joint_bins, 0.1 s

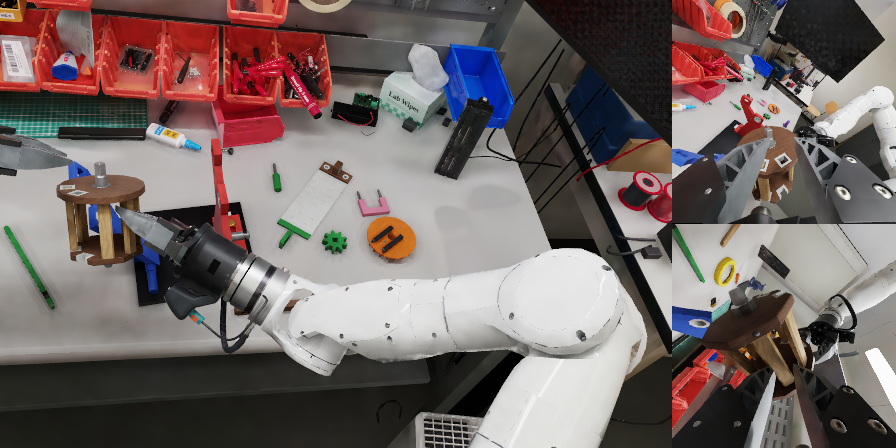R joints 30 -63 -56 -117 -10 34 -49, 430 142 251, 38 91 17, -60 10 80, 19. L joints 107 34 -93 -81 -113 29 -77, 443 222 311, 23 -90 -36, -72 -41 56, 27. Camera -15 -8 858, 60 -15 -79, 0 -98 18

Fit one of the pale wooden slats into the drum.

128 128 128 128 128 128 128 0 142 126 118 134 130 125 124 85
